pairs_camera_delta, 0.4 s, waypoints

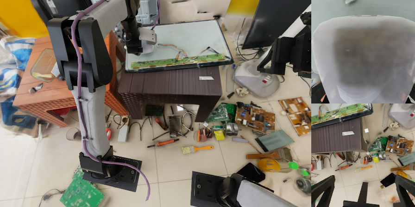R 294 -78 303, 3 2 100, 99 13 -3, 90. L -88 -281 640, 6 10 99, 4 99 -10, 78. Camera 512, -9 -42 -91

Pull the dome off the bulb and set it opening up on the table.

R: position x=-28 y=-9 z=+29 rotation rx=-2.5 ry=-17.5 rz=-3.8 | L: position x=+29 y=-2 z=-66 rotation rx=+11.8 ry=+14.8 rz=+3.2 grip=-21
